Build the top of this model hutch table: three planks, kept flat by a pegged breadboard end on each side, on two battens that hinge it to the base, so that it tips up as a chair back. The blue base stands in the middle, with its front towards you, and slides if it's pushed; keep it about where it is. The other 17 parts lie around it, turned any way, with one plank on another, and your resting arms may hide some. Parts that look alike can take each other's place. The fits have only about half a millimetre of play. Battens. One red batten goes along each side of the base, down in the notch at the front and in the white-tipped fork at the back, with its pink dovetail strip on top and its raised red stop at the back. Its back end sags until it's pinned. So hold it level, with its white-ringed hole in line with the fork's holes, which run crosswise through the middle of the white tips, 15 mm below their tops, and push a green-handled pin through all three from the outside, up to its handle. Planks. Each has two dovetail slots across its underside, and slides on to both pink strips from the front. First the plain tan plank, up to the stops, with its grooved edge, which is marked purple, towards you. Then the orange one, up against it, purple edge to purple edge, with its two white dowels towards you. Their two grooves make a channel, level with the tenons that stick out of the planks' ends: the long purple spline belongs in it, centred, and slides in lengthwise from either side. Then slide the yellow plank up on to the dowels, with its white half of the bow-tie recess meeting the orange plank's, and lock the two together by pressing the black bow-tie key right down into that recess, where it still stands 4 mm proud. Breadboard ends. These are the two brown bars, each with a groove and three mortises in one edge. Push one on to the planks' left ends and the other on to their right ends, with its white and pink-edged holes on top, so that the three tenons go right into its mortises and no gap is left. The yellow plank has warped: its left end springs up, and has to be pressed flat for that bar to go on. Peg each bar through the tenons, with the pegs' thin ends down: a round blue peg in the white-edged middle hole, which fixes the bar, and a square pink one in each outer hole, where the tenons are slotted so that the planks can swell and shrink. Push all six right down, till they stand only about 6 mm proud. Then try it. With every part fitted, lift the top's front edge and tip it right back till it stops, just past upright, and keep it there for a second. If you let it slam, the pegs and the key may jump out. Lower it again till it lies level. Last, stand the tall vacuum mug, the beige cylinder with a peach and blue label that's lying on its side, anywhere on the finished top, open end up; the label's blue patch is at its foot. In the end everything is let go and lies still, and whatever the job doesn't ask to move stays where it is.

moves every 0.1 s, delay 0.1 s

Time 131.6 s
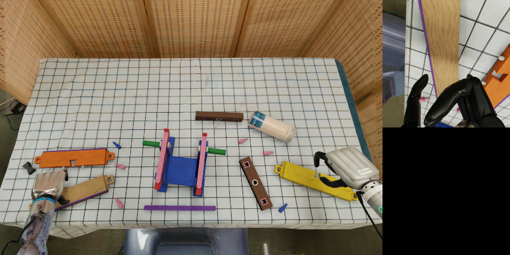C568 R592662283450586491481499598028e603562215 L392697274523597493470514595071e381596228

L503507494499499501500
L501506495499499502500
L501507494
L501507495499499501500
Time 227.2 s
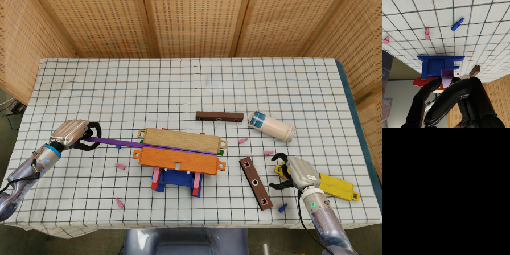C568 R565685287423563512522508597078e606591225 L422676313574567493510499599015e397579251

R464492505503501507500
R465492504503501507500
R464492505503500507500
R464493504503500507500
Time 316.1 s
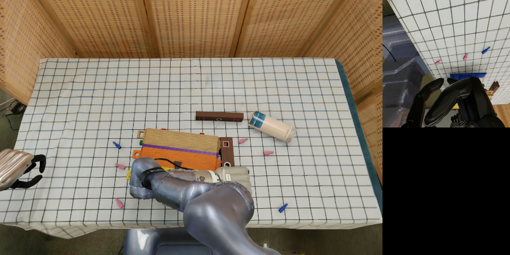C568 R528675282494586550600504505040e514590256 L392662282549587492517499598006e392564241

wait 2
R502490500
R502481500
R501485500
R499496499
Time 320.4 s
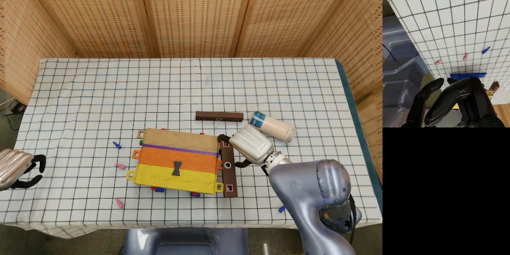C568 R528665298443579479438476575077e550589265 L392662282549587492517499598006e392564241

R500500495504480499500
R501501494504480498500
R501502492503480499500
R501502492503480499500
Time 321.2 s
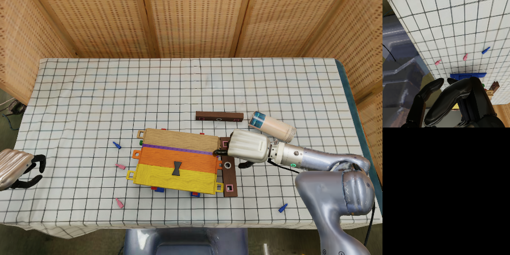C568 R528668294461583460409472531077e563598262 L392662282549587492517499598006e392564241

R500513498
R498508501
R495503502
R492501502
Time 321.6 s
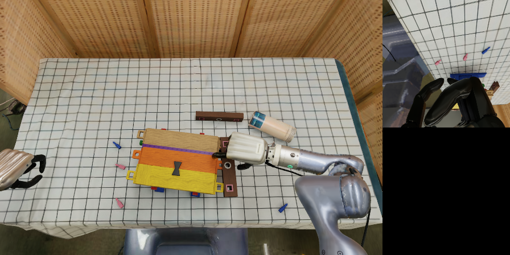C568 R528673293462583460409473530077e564601262 L392662282549587492517499598006e392564241

R491499502
R491499502
R491500501
R491500501e497494502
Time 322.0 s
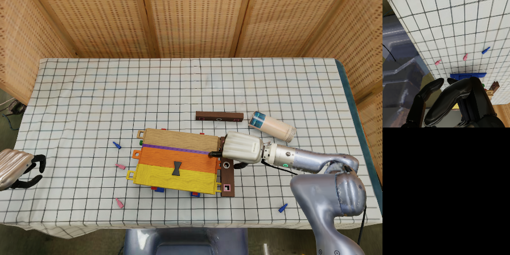C568 R524672294462583460409473530077e561600262 L392662282549587492517499598006e392564241

R491500501e498494502
R492499501
R494499501
R495500501
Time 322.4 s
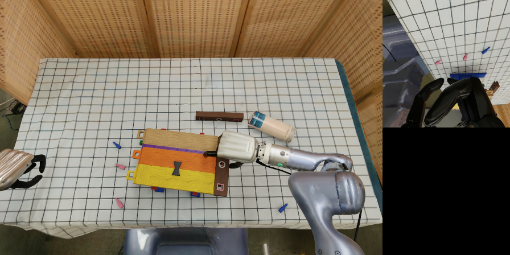C568 R521672294462583460409472530078e560599263 L392662282549587492517499598006e392564241

R494500501
R494499501
R494499500
R494500500
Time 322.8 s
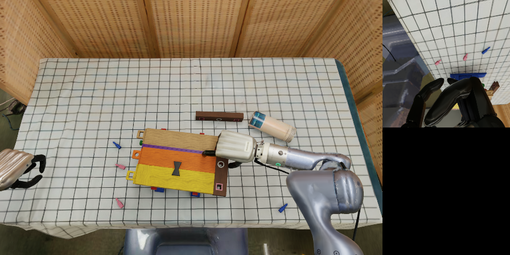C568 R521672295462583460409473531078e559598263 L392662282549587492517499598006e392564241

R494500500
R494499500
R494499500
R495500500
R495500500
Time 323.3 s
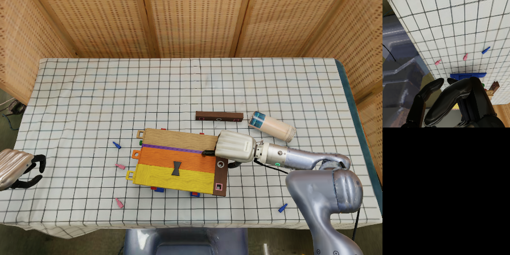C568 R520672295462583460409473531079e559598263 L392662282549587492517499598006e392564241

R495499500
R495499500
R495500500
R495500500
R495499500
R495499500
R495500500
R495500500
R500498499
R505497497
R505497498
R503488499
R500479499
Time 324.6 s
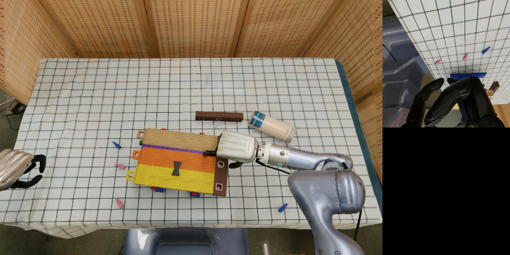C568 R521670294461583460409473531079e559597263 L392662282549587492517499598006e392564241

R499484499
R500495499
R501501499
hold
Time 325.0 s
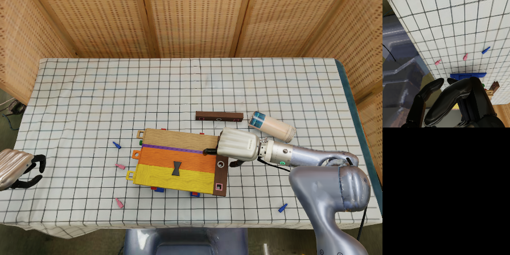C568 R521666294461583460409472530079e558593264 L392662282549587492517499598006e392564241

hold
R502494505499503499460
R502488511498507500460
R503488520497513500481
R503492525496517500500
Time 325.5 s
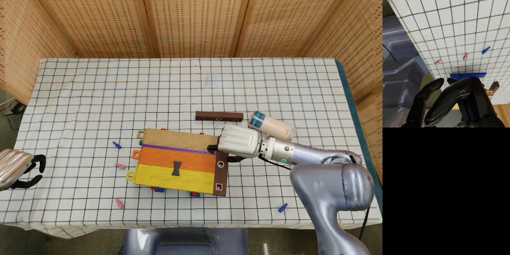C568 R522663298458582461412474540041e557589264 L392662282549587492517499598006e392564241

R503495527496518500500
R502497527495518500500
R502501526495518500500
R502503526495518500500
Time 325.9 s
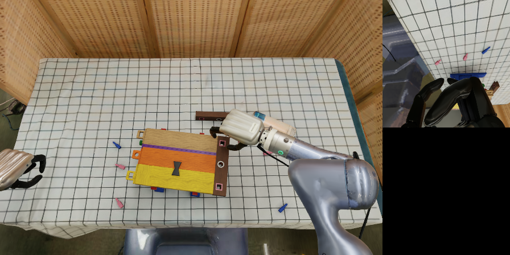C568 R523662308450580467423477560041e554584264 L392662282549587492517499598006e392564241

R503507526495518500500
R502508527496518500500
R502512526495518500500
R501515525494518500500e492498500
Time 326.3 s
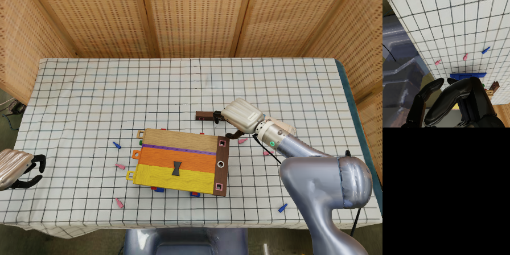C568 R524665320442578477444482581041e549581265 L392662282549587492517499598006e392564241

R502518525495518500500e493502500
R502520525495517501500
R501524525495517500500
R501526526495517500500
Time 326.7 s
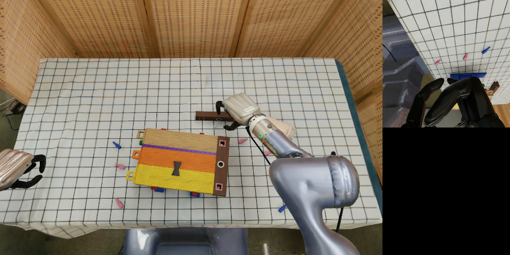C568 R526672330438577485463488592041e546582265 L392662282549587492517499598006e392564241

R499516515497510500500
R500517514497510500500
R501523520497514500500
R500521515497511500500
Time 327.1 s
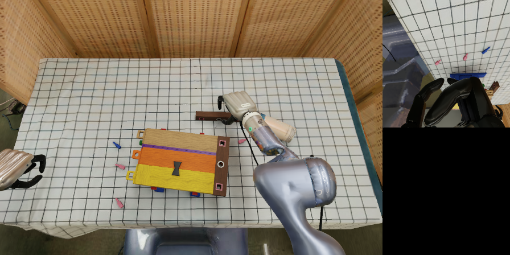C568 R527681339437577495484493598041e541588265 L392662282549587492517499598006e392564241

R500519512497509501500
R501519514498509500500
R502520511497509500500
R501516509497508501500
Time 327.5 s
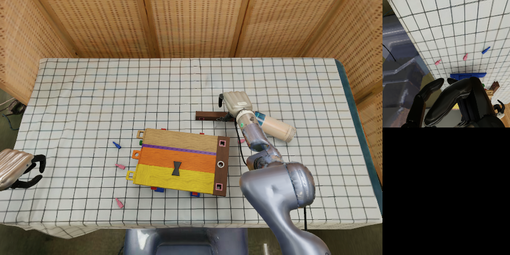C568 R527688344437577500496497600041e537594264 L392662282549587492517499598006e392564241

R501511506499505501500
R500510503499503500500
R501510502
R501509502499502500500
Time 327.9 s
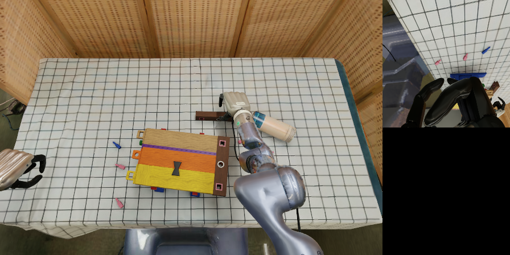C568 R527692346436577502501498600041e536598264 L392662282549587492517499598006e392564241

R502509502
R501509501499502500500
R501509501
R501508501
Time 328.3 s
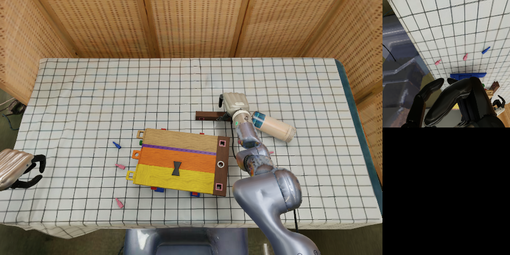C568 R527695347436577503503499600041e536601263 L392662282549587492517499598006e392564241

R502505500
R501502500
hold
hold
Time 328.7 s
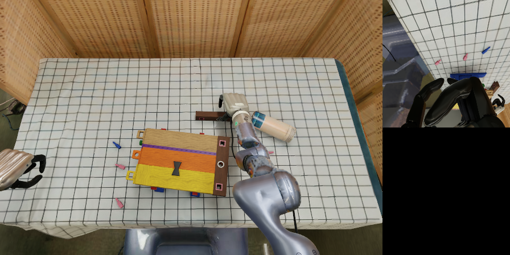C568 R528696348436577503503499600041e536603263 L392662282549587492517499598006e392564241

R501502499
R501502499
hold
hold
hold
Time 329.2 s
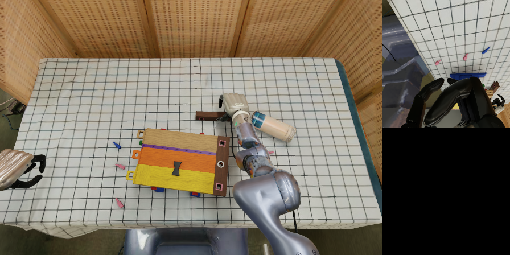C568 R528696348436577503503499600041e536603263 L392662282549587492517499598006e392564241

R500506500
R499509500
R499511499
R499508500
R500507500
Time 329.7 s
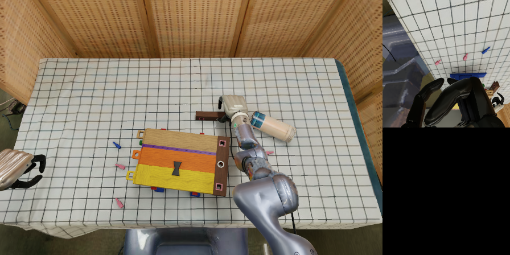C568 R527700348436577503503499600041e537607262 L392662282549587492517499598006e392564241

R500507500
R500505500
R500504500
R501504500
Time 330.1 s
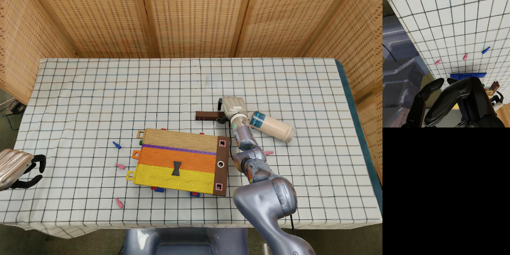C568 R527702348436577503503499600041e538610261 L392662282549587492517499598006e392564241

R501503500
hold
hold
hold
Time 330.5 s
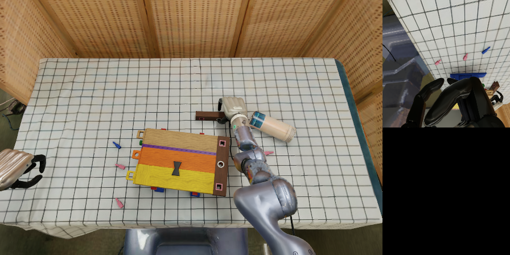C568 R527703348436577503503499600041e538611261 L392662282549587492517499598006e392564241

hold
R500500500500500500469
R500500500500500500469
R500500500500500500491
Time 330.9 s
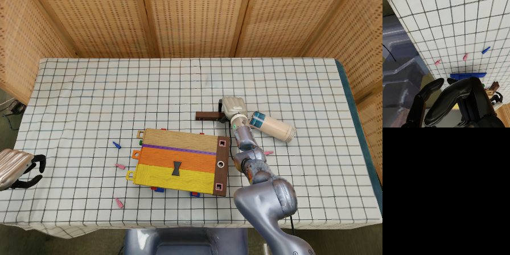C568 R528703348436577503503499600022e538609261 L392662282549587492517499598006e392564241

R500500500500500500491
R500500500500500500491
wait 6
R499489500
R498477501
R494459503
R491449503502499501490
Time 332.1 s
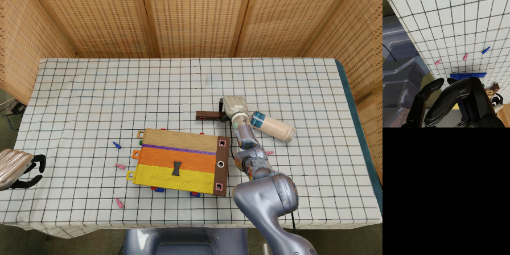C568 R528697347437577502504500600022e536603262 L392662282549587492517499598006e392564241

R484446501501498501490
R479447500500497500490
R473449496500497500490
R470451493501497501490
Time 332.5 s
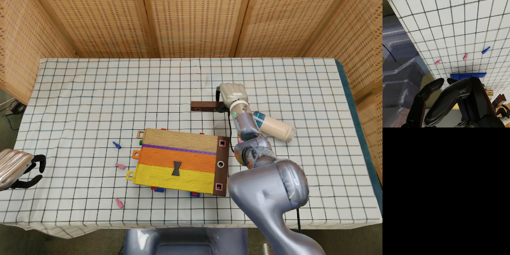C568 R522677347437578501501499600022e531583263 L392662282549587492517499598006e392564241

R467458483501496501490e487457487
R467462476500496501490e486459483
R470475472500497502490
R475484471
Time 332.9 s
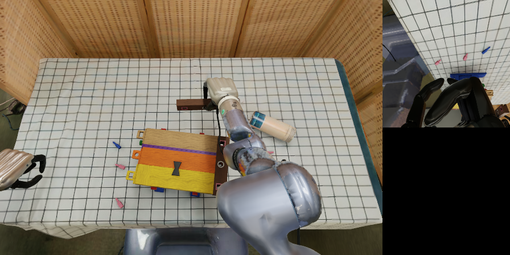C568 R508660338436577498496499600022e524567256 L392662282549587492517499598006e392564241

R480490470500498500490
R480493470
R481497470501498500490
R481502467500497500490e487494489
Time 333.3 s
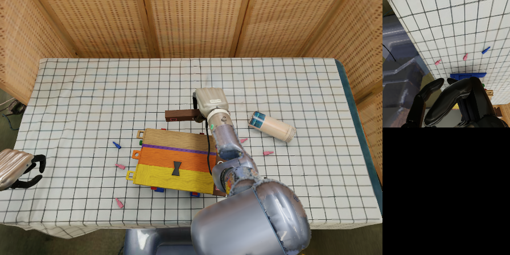C568 R501658326437577497494499600022e517561251 L392662282549587492517499598006e392564241

R488501479e495495494
R488502481
R488501479
R486505475500498500490
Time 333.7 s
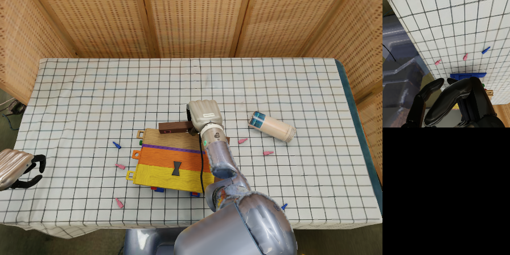C568 R498659318437577496492499600022e513560248 L392662282549587492517499598006e392564241

R490504481
R492502488
R494505493
R495507495e499507503
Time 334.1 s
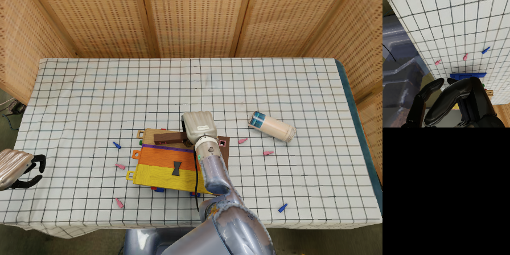C568 R495661311437578495491499600022e509562245 L392662282549587492517499598006e392564241

R496508496e500507504
R496506497
R496506498500499501490
R496505498
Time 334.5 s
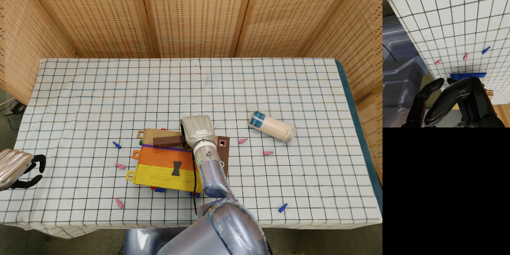C568 R494665309437578495490499600022e508564246 L392662282549587492517499598006e392564241

R498504499
R499505500
R499503500
R499502499
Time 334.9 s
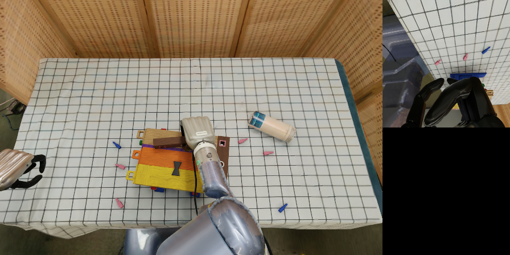C568 R494666310437577495490498600022e508566247 L392662282549587492517499598006e392564241

R499502498
R499502498
R499502498
R499502498
R499502498
R499502498
R499502498
R499502498
R499502498
R499502498
R499502498
R499502498499500500522
R499502498499500500522
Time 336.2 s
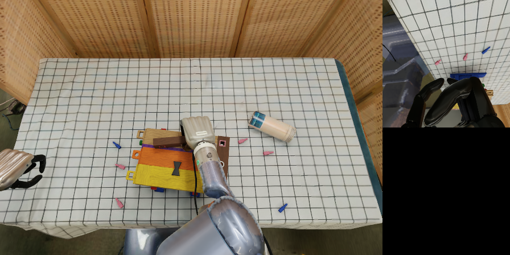C568 R494666310437577495490498600023e508566247 L392662282549587492517499598006e392564241

R499502498499500500512
hold
R499491501
R498483500
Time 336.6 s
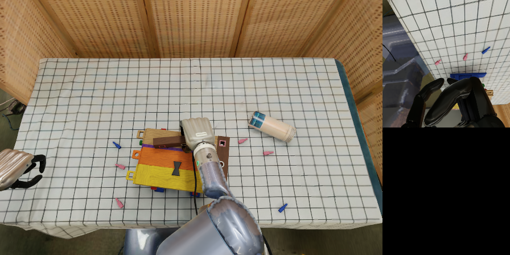C568 R494666309437577494490500600032e509565247 L392662282549587492517499598006e392564241

R498480500
R500481500
R502489501
R501495501
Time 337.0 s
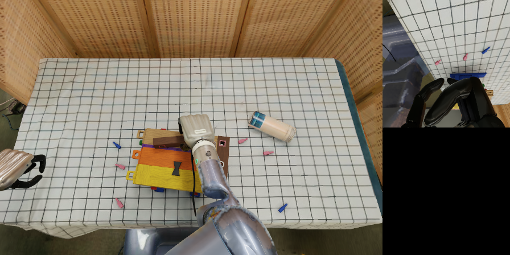C568 R493660309436577494490499599032e509560245 L392662282549587492517499598006e392564241

hold
hold
R501499501
R501499501
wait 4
R506497500 L514499506499499499535
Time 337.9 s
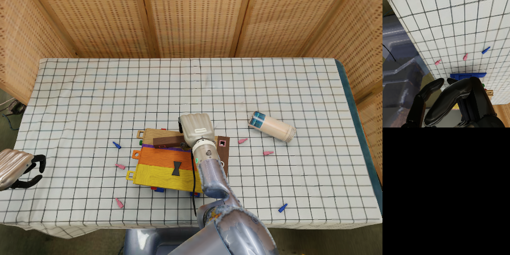C568 R493659309437577494490499600032e510559244 L392662282549587492517499598006e392563241

R510494499 L528497512499497498535
R513493499 L536496515500497496518
R508495499 L523497509500498496505
R516498498500499500500 L523498508499498497500
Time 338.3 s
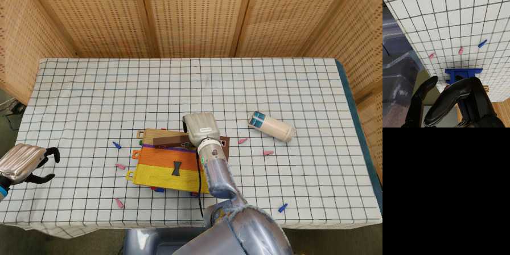C568 R497657308437577494490499600032e513557246 L402661287553585493514499599033e396560244

R526499496 L529498511499498497500
R535500495500500499500 L538497513499498495500
R520500497 L523499507499498497500
R521500497 L524499506499499498500
